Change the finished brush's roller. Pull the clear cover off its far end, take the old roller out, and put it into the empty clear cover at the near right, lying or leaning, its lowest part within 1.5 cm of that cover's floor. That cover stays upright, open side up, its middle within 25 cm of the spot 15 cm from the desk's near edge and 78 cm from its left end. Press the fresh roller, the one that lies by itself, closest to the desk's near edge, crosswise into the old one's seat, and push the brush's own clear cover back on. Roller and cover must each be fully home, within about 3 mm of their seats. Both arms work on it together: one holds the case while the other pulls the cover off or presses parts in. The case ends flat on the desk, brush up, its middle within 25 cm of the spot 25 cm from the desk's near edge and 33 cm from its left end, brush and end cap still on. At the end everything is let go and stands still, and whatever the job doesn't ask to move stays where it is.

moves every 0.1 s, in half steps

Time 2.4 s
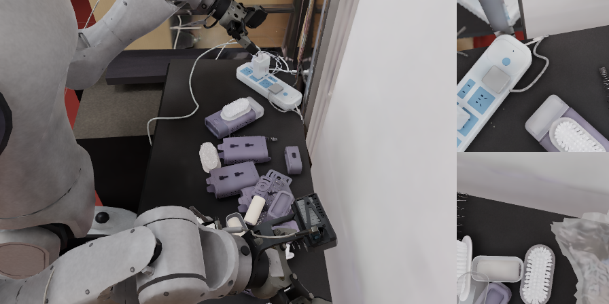C549 R535636304579558518522500402121e413631285 L525628452582556485482501402121e410627428

R483506506502496504500 L496508497499494503477
R466512512504492507500 L493516495498490505477
R448520517505488511500 L488526488497484508486
R438524519505486515500 L485534487498480510500
R443524516504488513500 L486530485498484510500e481502478
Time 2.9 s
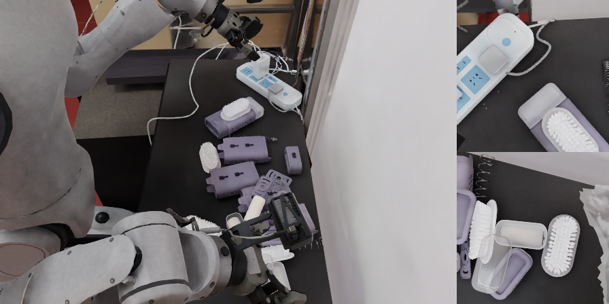C549 R524640309572564528531507405120e407630284 L522634451579561496496499400098e408628422

R443520516505486511500 L486528485495482509500e482500482
R436524520506484513500 L485532487496480511500
R439524516504486513500 L485532483496482511500
R439524516505486515500e466482467 L486532485498482510500
R435524518505486515500e465480461 L486534485498480510500
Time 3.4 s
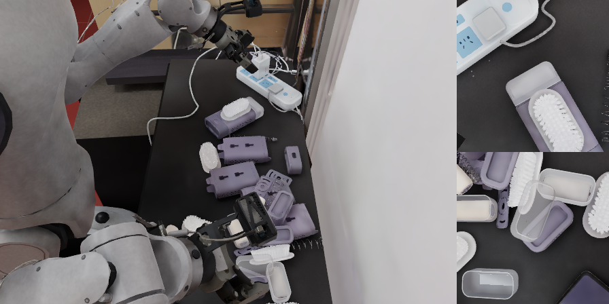C549 R508645315559569541542517411120e398627280 L518642448573568509515497401098e405628415

R438526515503486514500 L485532483495480509500
R438524519504486513500 L485532483495482509500
R436524520506486513500 L486534485496480511500e493498486
R440524518504486513500e472474460 L486534485496480511500e492498493
R443524516504486513500e477472453 L483540484497480512500
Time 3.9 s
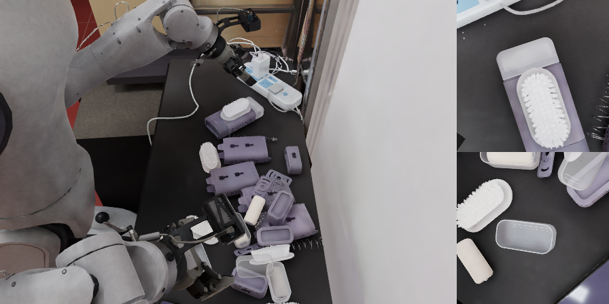C549 R493651320545573551550527418120e390623273 L515651446563575520534496406098e403627410

R447520515503486512500 L480542483498476514500
R463514511502492508500 L487532482496484511500
R484506503 L492526484495486507500e498500505
R495502503e504488471 L489524492497484508500e499502512
Re506486466 L490524489500488509500
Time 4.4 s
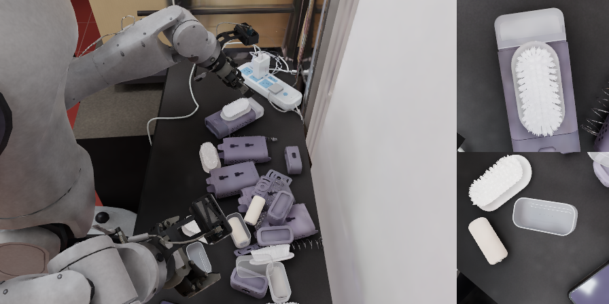C549 R487653322539574554552530420120e388619268 L511659443552581528550498413098e404627407

L491520491499490507500
L496512491499494503500
L497510495499494503500e498502514
Re504492480 L495512494497492504500e500502518
Re505490478 L494514496500494504500
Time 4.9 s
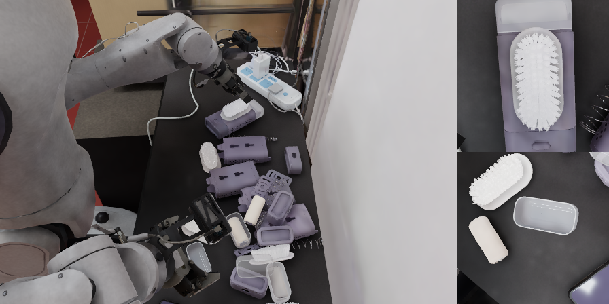C549 R487653322539574554553530421120e388618265 L509662442547583531557499418098e404627407

L495514494500492504500
L496512493500494504500
L499506494
Le500502509
Le500502509
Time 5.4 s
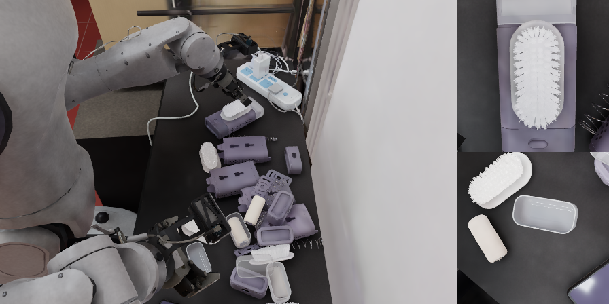C549 R487653322539574554553530421120e388617264 L508664441544584533559500419098e405627407

hold
hold
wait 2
L502526499493500508500
L504550500487500515500
L507562505486500518500
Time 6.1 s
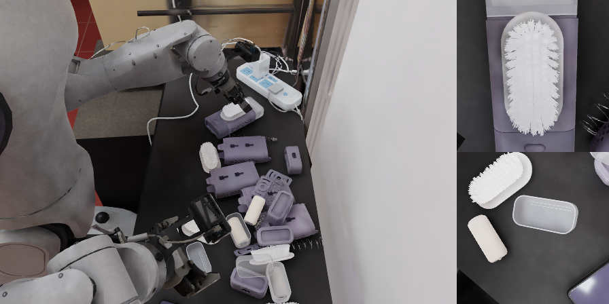C549 R487653322539574554553530421120e389617263 L509671440538588527559500419098e408628409

L507568505486500518500
Re505494487 L504550505491500513500
Re504492485 L503542505494500510500
L502548504495500509500
L500546504498498505500
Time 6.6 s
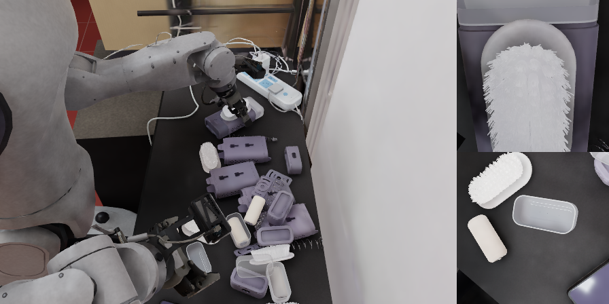C549 R487653322539574554553530421120e389617262 L509685441528594520559500419098e414628411

L501538502
L501520502500500500460
L499506503498500501460e498500510
L502500504499500498460
L501500502502500499460
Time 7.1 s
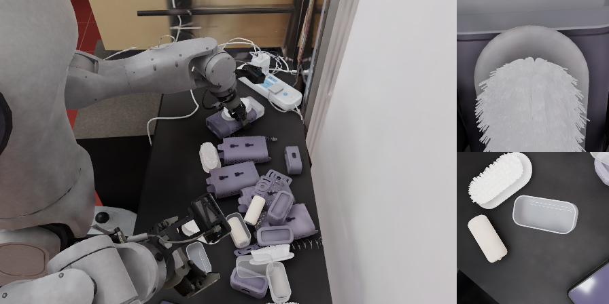C549 R487653322539574554553530421120e389617262 L510688441528594520559500419085e415628412

L500500500500500500460
L500472500499502498490
L500442500500506496490
L507426496504514489490
L508426485505520487490
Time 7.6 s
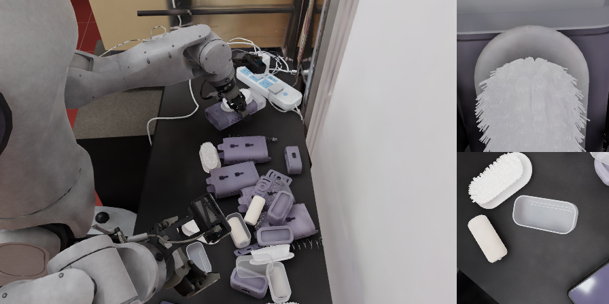C549 R487653322539574554553530421120e389616262 L510677440533593518553498415085e412628413

Re504494489 L505450487502514490490
Re503494488 L506462479502520486490
L507464468502528481490
L508462461504532480490
L508464461504532480490
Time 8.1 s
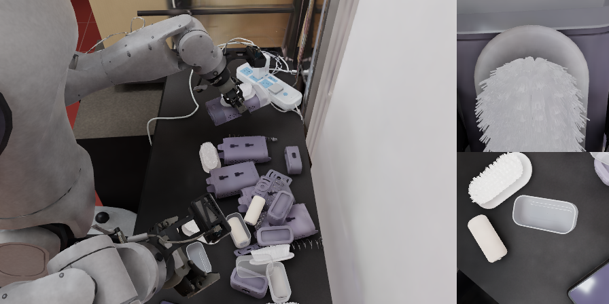C549 R487653322539574554553530421120e389616260 L512667432550586510531493405085e404628414

L508468461503532479490
L506472462503532479490
L504474462504532480490
L506474462504532480490
L506478462504532480490
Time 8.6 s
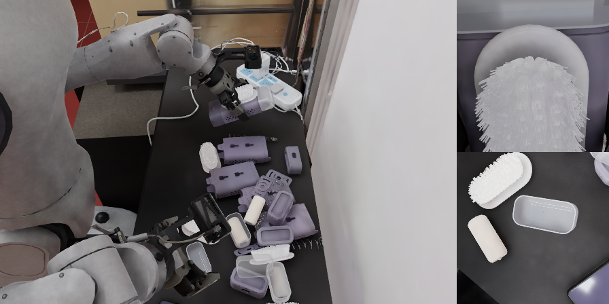C549 R487653322539574554553530421120e389616260 L514660421566575495500493400085e395627419

L506480462504530480490
L507482463503530479490
L506482462503532479490
L505486464504532480490
L504488462504532480490
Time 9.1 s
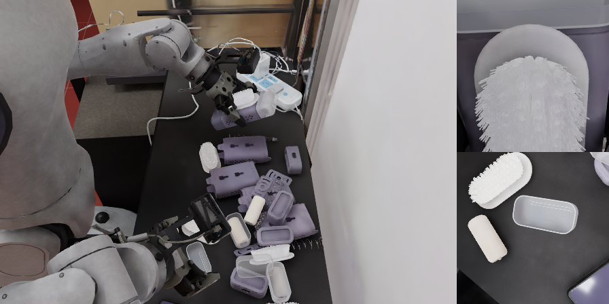C549 R487653322539574554553530421120e389616260 L516655411575561476470499405085e391625427

L505490464504532480490
L504492462502532481490
L507492463502532481490
L508490463504532480490
R511490514505502497460 L507490465504532480490
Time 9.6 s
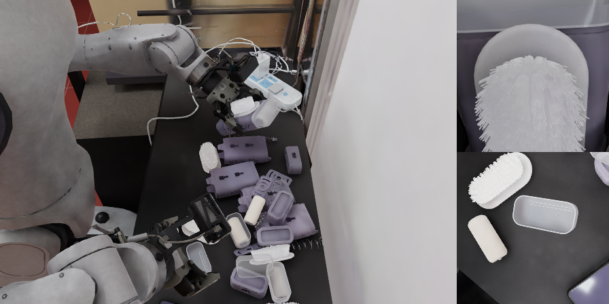C549 R487653323539574555553530421114e390616261 L517652401575548454444509418085e392623435

R521480530511504495460 L507490463504532480490
R532472547515506490460 L507490468505528482490
R537468553517508489471 L507490468503526483490
R530474543513506491483 L506494477502520486490
R530474543513506491494 L505494478503520488490
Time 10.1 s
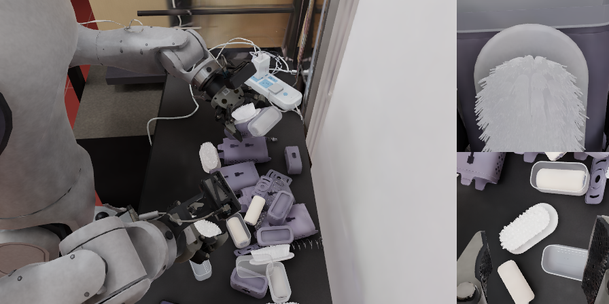C549 R494646333547564561551536422060e393621266 L519651394569539439429521433085e397622443

R535470550515506490500 L504492471502526486490
R530472543514506493500 L506492477500522487490e533486544
R531472545514506493500 L507494479503520488490e535482545
R536470551515508490500 L504492471504524485490
R528472544513506491500 L504492476503520488490
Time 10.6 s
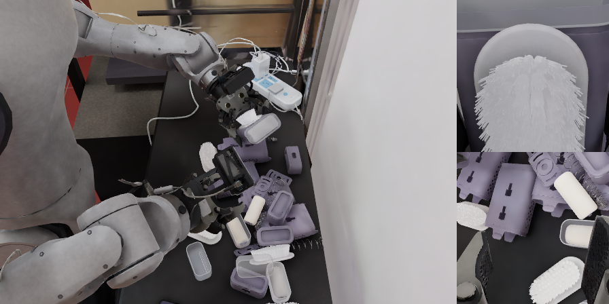C549 R502639345556552565550542424060e397626275 L520649387559532426420531449085e406619451

R529472546513504491500 L505494478503520488490
R536470551515506490500 L504490471501526484490e549482532
R530474543514506493500 L506492475503522488490e544480532
R526474540513506494500 L506496481505518488490
R528474540512506492500 L505492478502518486490
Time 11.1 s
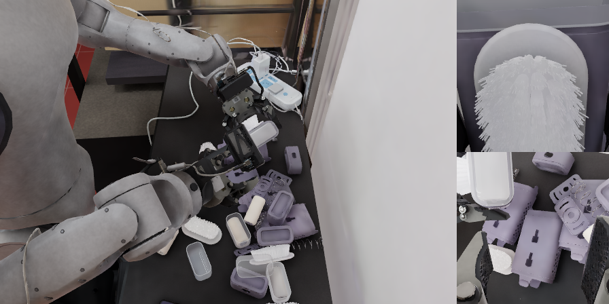C549 R510632356562540567549547427060e401629283 L520647381548527416416542466085e416616456

R526476539512504492500 L506492479501518488490
R519484529509504496500 L505494487501514493490
R516486523507504496500 L504494489501510493490e525486515
R514486520507502496500 L501496493500506496490e520486514
R512490516505502497500 L501498493501506497490
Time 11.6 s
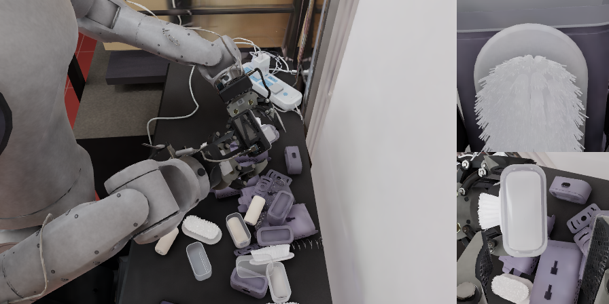C549 R514628362566532568549550429060e403630288 L521646378541526412416547474085e422614458

R511492514 L501496493500506496490
R509492513504502498500 L502496495500504496490
R508492512 L502496495499504498490
R508494512503502496500 L502496495499504498490
R510492511 L502496495500504496490
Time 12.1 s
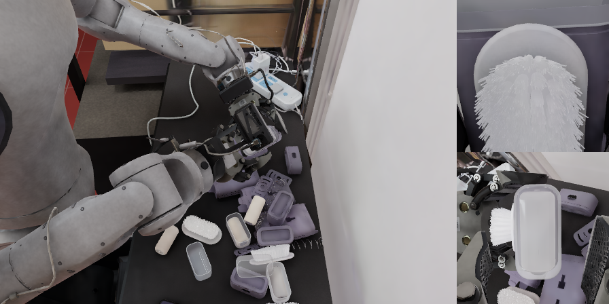C549 R516627365567529568549551429060e404631291 L521646377538525411416549478085e424613458

R505496506 L500498496e509492509
R504498503 L499496498e506492508
hold
hold
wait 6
R505512511501500502500
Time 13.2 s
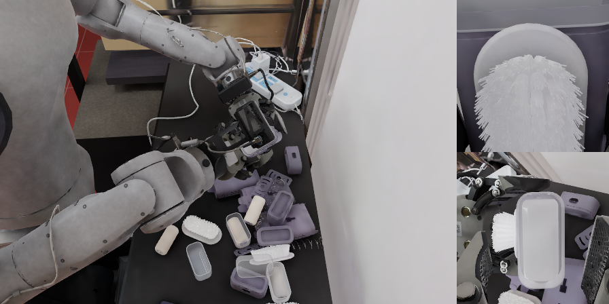C549 R517627366568529568549551430060e405631292 L521646376538524411416550478085e425612459

R510526520502498504500
R509528522
R508522521501498502500
R507518519
R508516516
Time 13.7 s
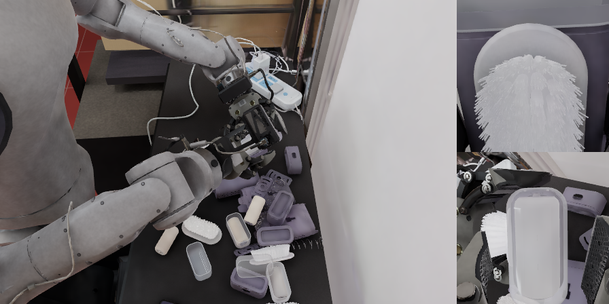C549 R519633371566530569549553430060e407632294 L521646376538524411416550478085e425612459

R503510512
R500502504
R500498500500500500460
R502498499500500500460
R502498499500500500460
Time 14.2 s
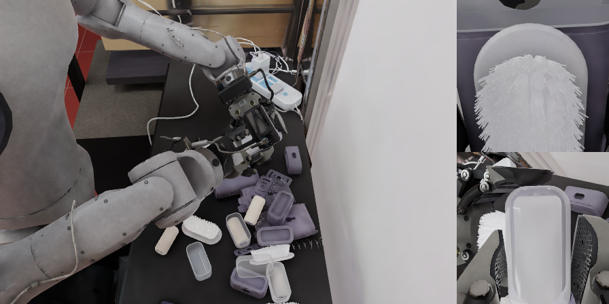C549 R519634372566530569549553431041e408632295 L521646376538524411416550478085e425612459

R502498499500502500460
R500498500500502500460
R500498500500500500460
R499492494
R496486487
